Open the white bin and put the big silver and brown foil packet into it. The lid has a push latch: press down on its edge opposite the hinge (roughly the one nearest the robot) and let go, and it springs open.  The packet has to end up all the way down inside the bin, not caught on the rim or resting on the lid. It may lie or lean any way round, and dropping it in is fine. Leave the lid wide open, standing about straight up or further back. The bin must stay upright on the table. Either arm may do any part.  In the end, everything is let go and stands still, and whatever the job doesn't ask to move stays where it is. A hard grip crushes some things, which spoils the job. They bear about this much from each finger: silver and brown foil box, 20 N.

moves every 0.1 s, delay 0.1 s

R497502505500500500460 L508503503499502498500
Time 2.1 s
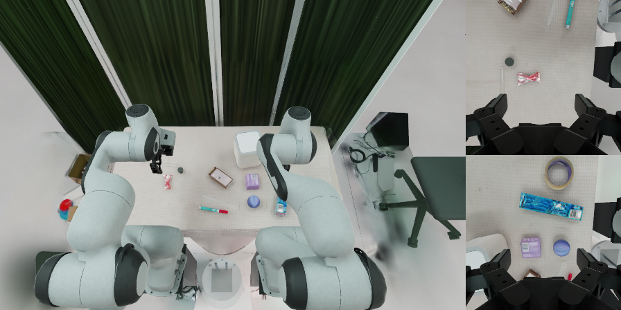C560 R554738378501600500500500400085e553653260 L430740379501600498497498400085e428652263

R494504510500500500460 L515506506499504496500
R490507517500500500460 L524512511498506494500
R488508521500500500460 L526516513498507493500
R487508522500500500460 L528519513497507493500
R487508521500500500460 L526519513497507493500
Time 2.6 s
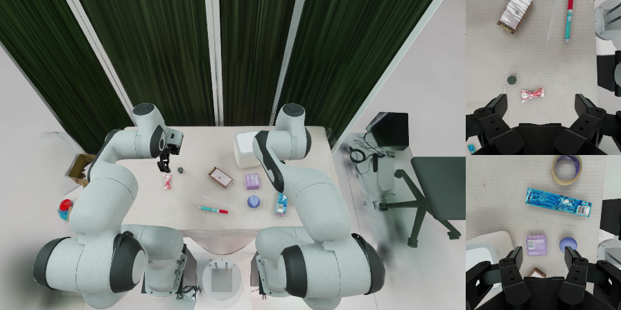C560 R550741384501600500500500400051e553650267 L440745383509599495488496401085e427649271

R488508520500500500460 L525519512497508493500
R488508520500500500463 L524520513498508492500
R488509520500500500472 L524522512498507492500
R487509521500500501481 L525522512498507493500
R488509520500500501490 L525522512497507493500
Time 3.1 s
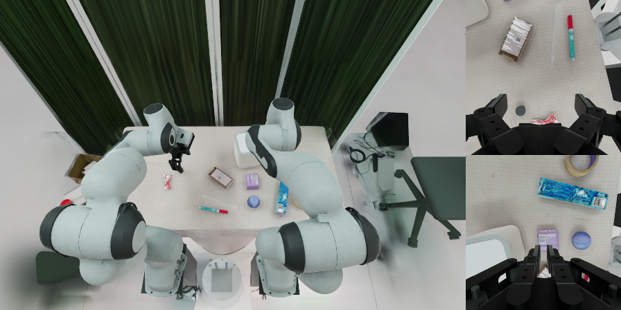C560 R544745394501600500500500400006e553646280 L453756388520597488473494404085e426645288

R488509520 L525521513497507493500
R488510520 L523522513497508492500
R487511520 L524522513498508492500
R489511520 L525521512498507492500
R489511520 L525521512498507493500
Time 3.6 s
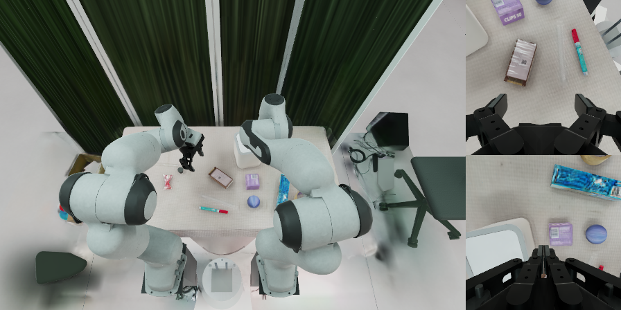C560 R537751404500600500500500400001e552645293 L465767394531593480459494409085e430645307

R489512519 L524522512497507493500
R489513519 L524523512497507493500
R489513519 L523525510497508493500
R491512517 L520522508498507493500
R494508511 L512514506499504495500
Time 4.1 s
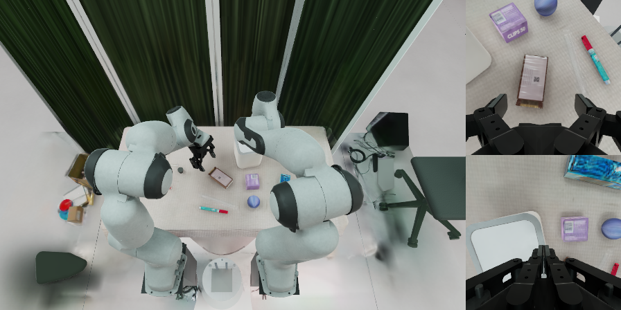C560 R532757413500600500500500400001e551645305 L477779399539588471446496416085e437650324

R495507508 L508512504499503496500
R495506508 L507512502499504497500
R495508509 L509515501498504497500
R496508507 L507513502499503497500
R497505505 L505508502499502497500
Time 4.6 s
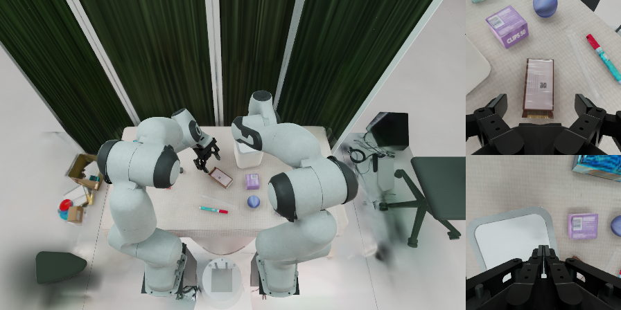C560 R529761417500600500500500400001e550646311 L482787400542584466440498420085e440654333

R497503504 L503506501
R498504504 L503507500499501498500
R498505505 L504508500500502498500
R498505505 L502508500500502498500
R498504504 L502507501
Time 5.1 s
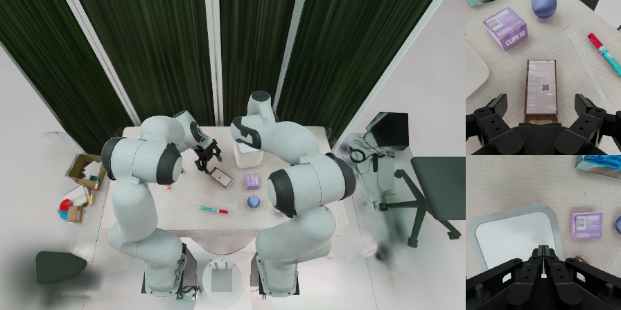C560 R528763419500600500500500400001e550647314 L483790400544583464438499422085e441656337

R498502502 L502504501
L501502501
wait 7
R500503500
R500506500
R500506500
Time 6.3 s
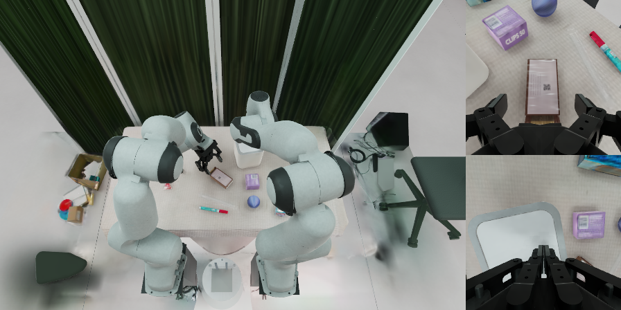C560 R528764420500600500500500400001e550647316 L484791400544582464437500422085e441657338

R500506500
R500506499
R500505499
R501505500
R501503500
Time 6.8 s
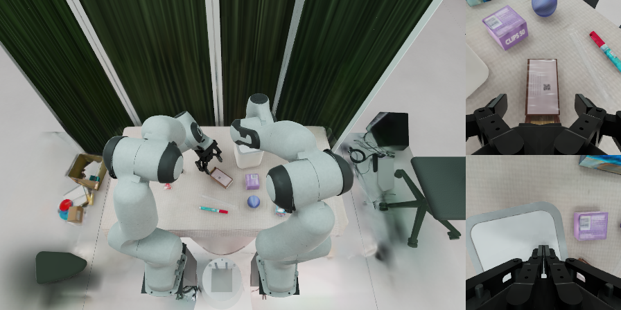C560 R528767420500600500500500400001e550648317 L484791400544582464437500422085e441657338

R501505500
R501506500
R501506500
R500500500
hold
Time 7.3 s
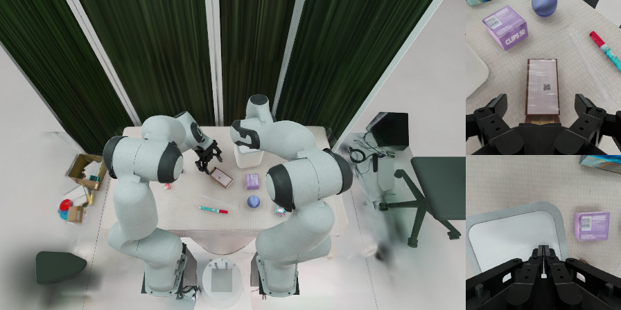C560 R528769420500600500500500400001e550648318 L484791400544582464437500422085e441657338

hold
hold
R502488491
R503476482
R505463471
R505459468
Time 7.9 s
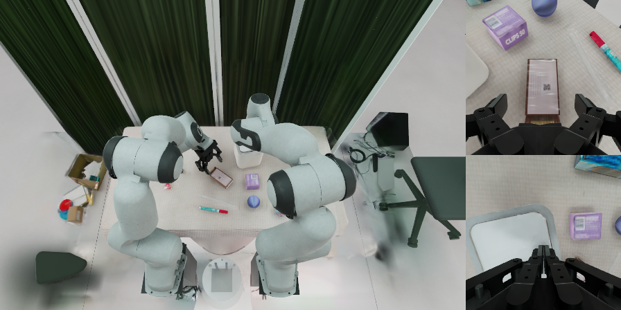C560 R529762416500600501500501400001e550647312 L484791400544582464437500422085e441657338

R504468475
R503478481
R502493491
R501499497
hold
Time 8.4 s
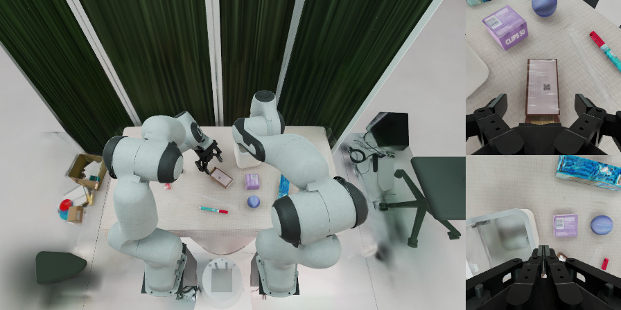C560 R531750406500600501500501400001e551645296 L484791400544582464437500422085e441657338

hold
hold
hold
hold
hold
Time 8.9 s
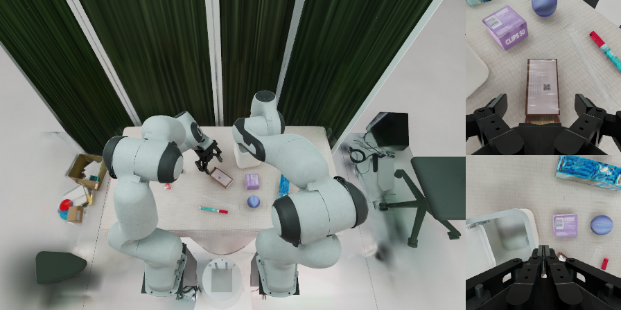C560 R531750406500600500500500400001e551645295 L484791400544582464437500422085e441657339

hold
R507499495500502500540 L504509498499500499500
R514498491500504500540 L507519495
R524496484500506500540 L509528494
R527495480500507500540 L508528495
R529495479500507500540 L506520497
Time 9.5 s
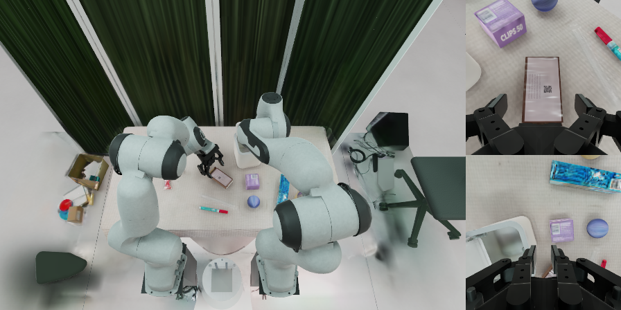C560 R537749403500600500493500400025e552645291 L486800398545582463437499422085e443660343

R528496480500507500540 L503516498
R528496481500508500540 L502509499500500500467
R528496481500508499539 L502505499500500500467
R529496481500507499530 L501501500500500500470
R528496480500507499522 L500500500500500500479
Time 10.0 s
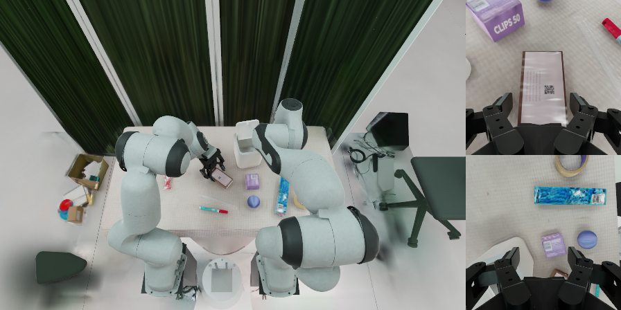C560 R552747393499600500479500402067e552646279 L488806397545582463437499422068e445663346

R529496480500508500513 L500500500500500500488
R529495480500508499505
R529495481500507499500
R528496481500507499500
R528497480499507500500 L500486499
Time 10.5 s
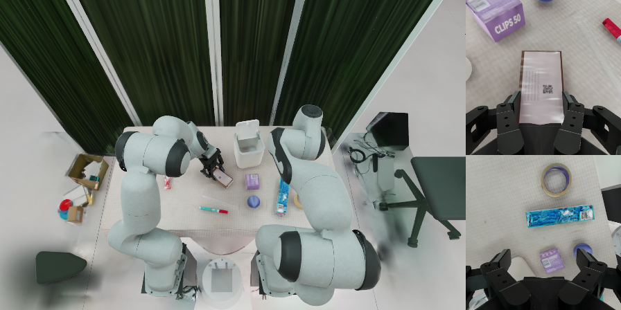C560 R567744384500600500466500406085e551649270 L488806398545582463437499422052e444662345

R529496480499507500500 L499472499
R524496484500506500500 L496460498503500504500
R519497486500505499500 L493460497506500507500
R516498487500505499500 L494465495507501508500
R512499491500503499500 L496478496504501505500
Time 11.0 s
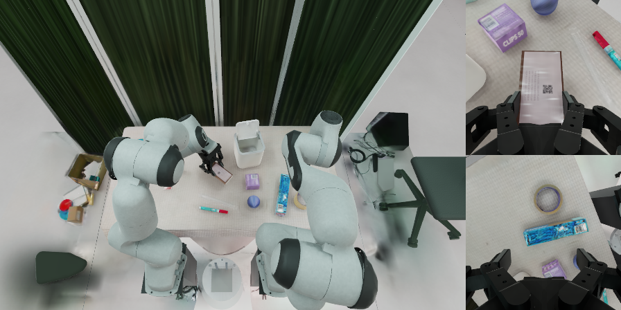C560 R580742377499600500455500411085e549651264 L487791397540586468437501423052e442655334

R513498491500503500500 L492477498505500506500
R514498489499504500500 L489473497506500507500
R520497486500505499500 L490462494508501509500
R513497490500503499500 L494473494505501506500
R511498491500503499500 L490479495504500506500
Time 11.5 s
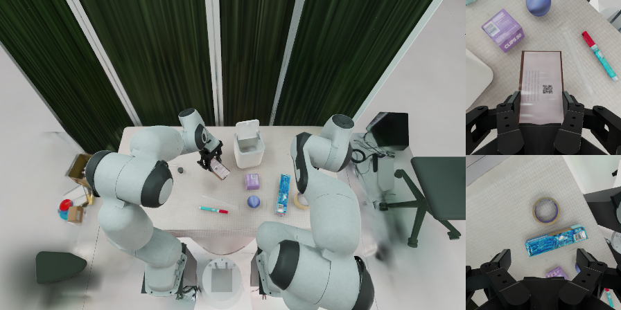C560 R588741372499600500449500414085e547652262 L484776396529593478435502424052e437648318

R514499490499504500500 L488477496506500507500
R520498487500505500500 L486464494508501508500
R513497490 L491473493505500505500
R511497491500503499500 L488479493504500506500
R514498489499504499500 L485478495506501508500
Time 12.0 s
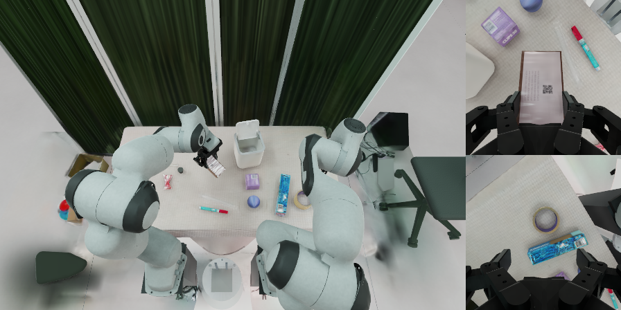C560 R594740368499600500443500418085e546653260 L479764394519597487434502425052e432645302

R520498486499505499500 L484465492508501509500
R513497490500503500500 L488474492505500505500
R511497492500503500500 L486480494505500505500
R514497490500504500500 L483479494506500507500
R518497487499505499500 L483470491508500508500
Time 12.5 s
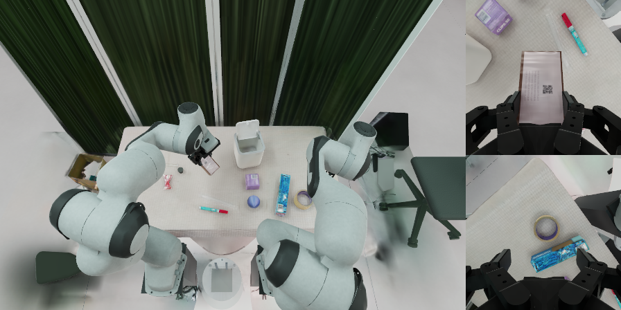C560 R602739363499600500437500422085e545653260 L472751391507600497433503426052e428645289

R513498490499503499500 L487476491505500506500
R511498492499503499500 L489487495503500505500
R513498491500503500500 L490491498503500504500
R515497490500504500500 L491488496503500503500
R511498492 L492489495503499503500
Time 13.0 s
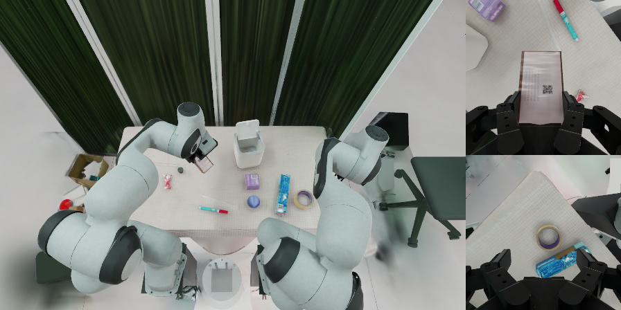C560 R609738358499600500432500426085e543653260 L467741389498600506432503427052e425647278

R508499494499502499500 L493493497502499503500
R507499495 L497497499
R507499495499502500500 L498499499
R507499495 L498499499
R507499495500502500500 L498499499
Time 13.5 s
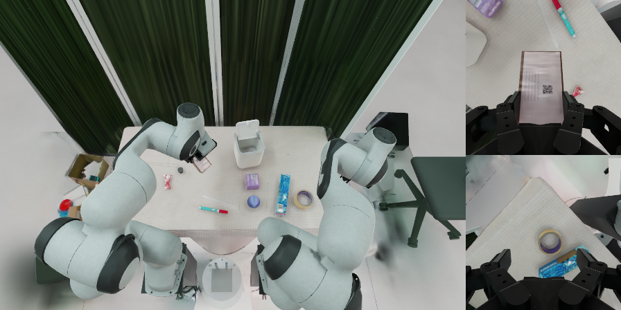C560 R613738356499600500430500429085e543653261 L466739387496600508432503427052e424648274

R506499495 L498499499
R503499497 L498499499
hold
hold
hold
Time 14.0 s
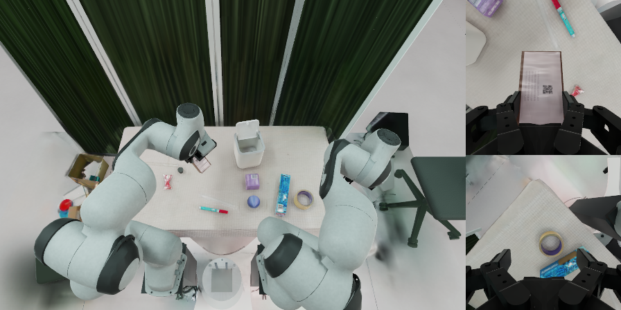C560 R615737355499600500429500430085e543653261 L465739387495600508432503427052e425648275

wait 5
L501500502500500501500e501499503
L503500505500501504500e504497510
L508500510499502509500e509494521
L514501516500502514500e514492533
L519501521501502518500e518492542
L524501525504503519500e521494546
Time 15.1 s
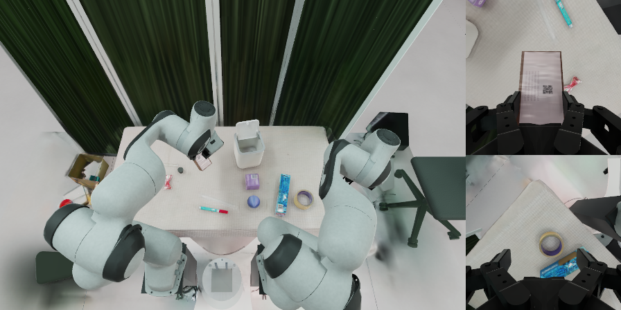C560 R615737355499600500429500430085e543653261 L468739392480598509430492429052e429646283

L530500529506503520500e525497549
L538500532509504519500e529501552
L546501533511504518500e531506554
L553502534514504515500e532511553
L557503533516504512500e533516550
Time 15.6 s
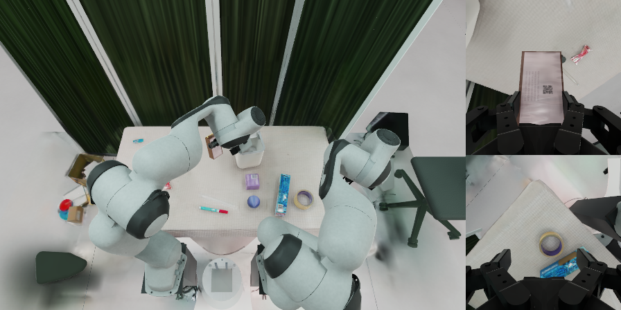C560 R615737355499600500429500430085e543653261 L487740407450583526430479432052e441647308

L559504530517505508500e532519545
L558504526516504505500e530521540
L555504521515503502500e528523535
L550505517513502501500e525523530
L540504513511502499500e520520523
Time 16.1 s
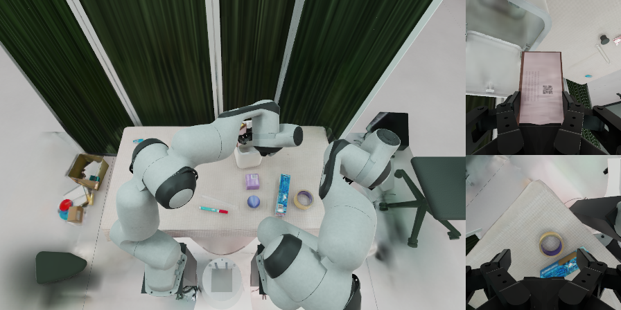C560 R615737355499600500429500430085e543653261 L517742420445565552427491432052e456656328

L529503509508501499500e514515516
L516502505505501499500e508509509
L506502502e503504504
L501502501
L500502501
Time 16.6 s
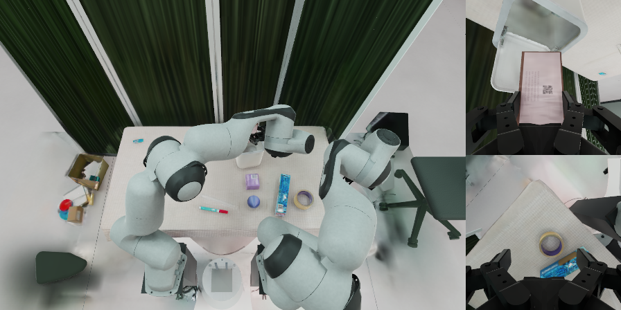C560 R615737355499600500429500430085e543653261 L527742424446560560426500433052e462661335

L500502500
L501502500
L501502500
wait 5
L502510500
L503520501
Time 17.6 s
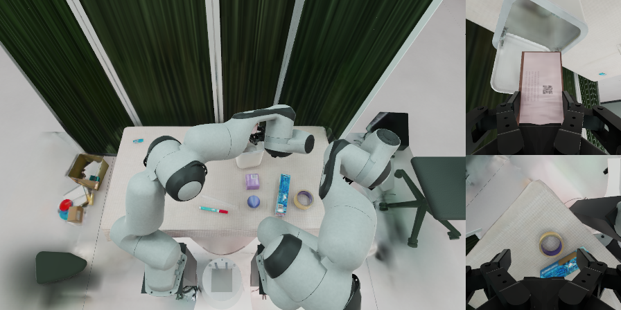C560 R615737355499600500429500430085e543653261 L527743424447560559425499433052e462662335

L503530500
L501529500
L500516500
L499512500
L500512500
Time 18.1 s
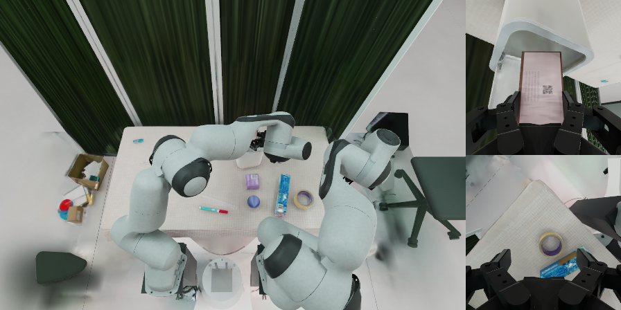C560 R615737355499600500429500430085e543653261 L528755424446560559425499433052e465666339

L500516500
L500513500
L500507500
L500505500
L500507500
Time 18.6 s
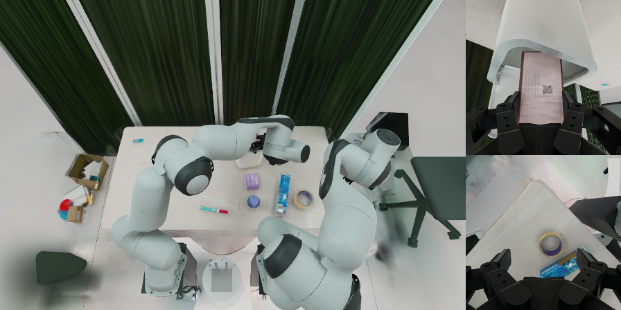C560 R615737355499600500429500430085e543653261 L528761424447560559425499433052e466668341

L500508500
L500507500
L500505499
L499502499500500500517
L499500500500500500517
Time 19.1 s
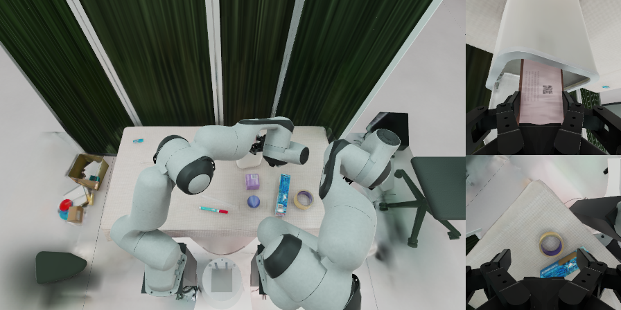C560 R615737355499600500429500430085e543653261 L528764424446560559425499433053e466669342

L499499500500500500514
L500500500500500500505
hold
hold
hold
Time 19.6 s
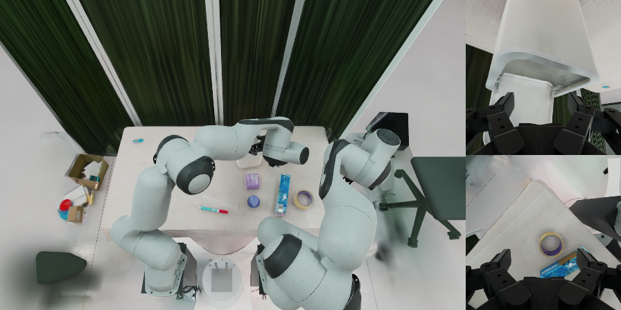C560 R615737355499600500429500430085e543653261 L528764424447560559425499433068e466669341

L501483497500500500517
L502467495500500500517
L507451485500500500514
L511450477499500500505
L513460474
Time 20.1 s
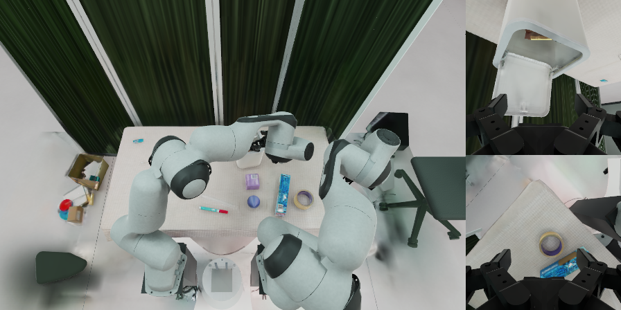C560 R615737355499600500429500430085e543653261 L530750420447560560425500434085e464664337

L512468477
L506486488
L501498497
L498504502
L499502502
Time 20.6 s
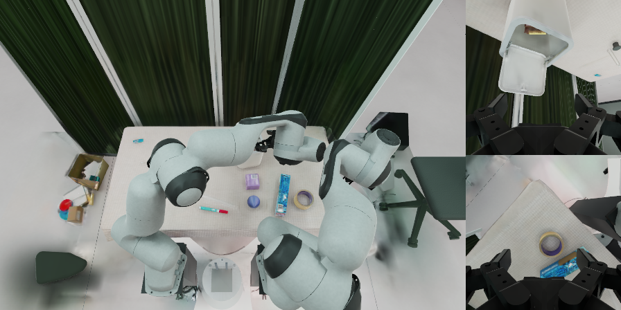C560 R615737355499600500429500430085e543653261 L534739413447561559425499434085e464661331

hold
L501498499
hold
hold
hold
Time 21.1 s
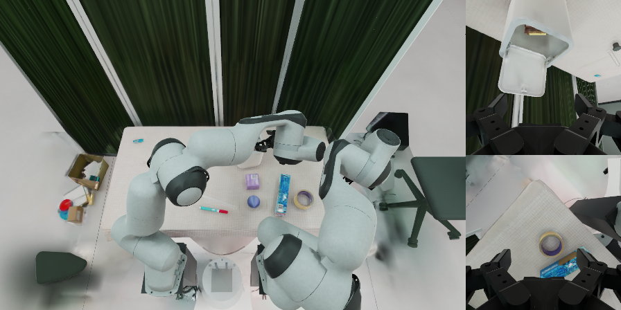C560 R615737355499600500429500430085e543653261 L534739413447561559425499434085e464661332

hold
hold
hold
hold
hold
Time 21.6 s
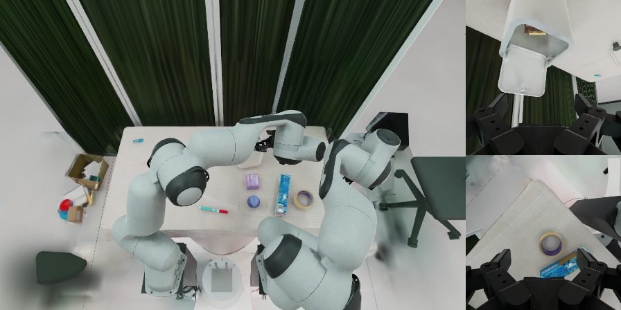C560 R615737355499600500429500430085e543653261 L534739413447561559425499434085e464661332

hold
hold
hold
hold
hold
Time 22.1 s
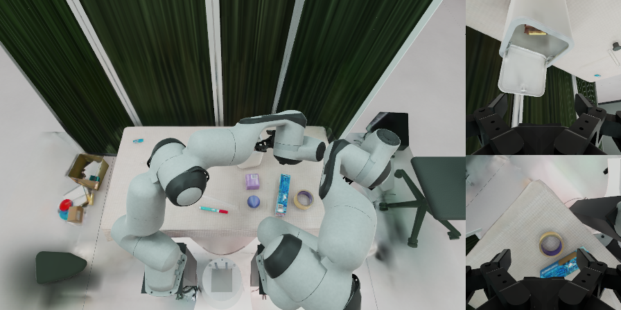C560 R615737355499600500429500430085e543653261 L534739413447561559425499434085e464661332

done
